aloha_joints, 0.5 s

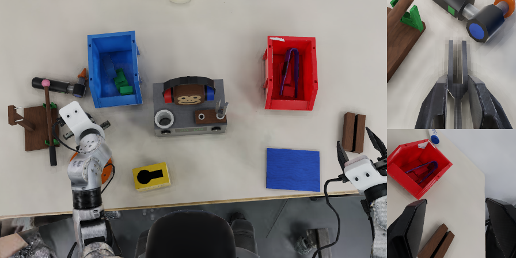R joints 34 -62 -44 -14 35 -5 27, 259 -329 182, 95 16 -26, 29 -73 61, 56. L joints -34 25 11 6 -49 48 47, 369 278 12, 65 40 -64, 54 -84 2, 19. Camera 89 -1 922, 26 0 -97, -2 -100 0
[-0.590, 0.441, 0.188, 0.100, -0.855, 0.835, 0.823, 0.22, 0.594, -1.078, -0.775, -0.253, 0.616, -0.085, 0.477, 0.68]

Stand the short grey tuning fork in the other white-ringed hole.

[-0.689, 0.463, 0.313, -0.049, -1.017, 1.097, 1.024, 0.07, 0.594, -1.078, -0.775, -0.253, 0.616, -0.085, 0.477, 0.67]
